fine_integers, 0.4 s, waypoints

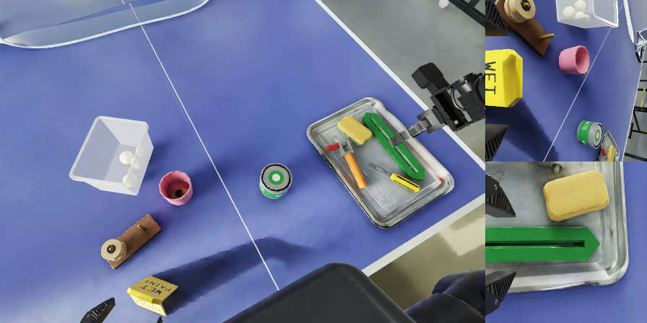R 296 -613 56, 17 1 -99, -1 -100 -1, 71. L 220 210 112, 58 -59 -55, -71 -70 1, 105. Camera 145 5 756, 39 -20 -90, -45 -89 0
29594,-61305,5646,-31229,163,-2632,7142,21958,20976,11157,22944,-9536,12249,10453

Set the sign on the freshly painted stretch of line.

30023,-61423,11957,-31240,137,-2897,7170,23841,19341,8112,22935,-9578,12309,10411
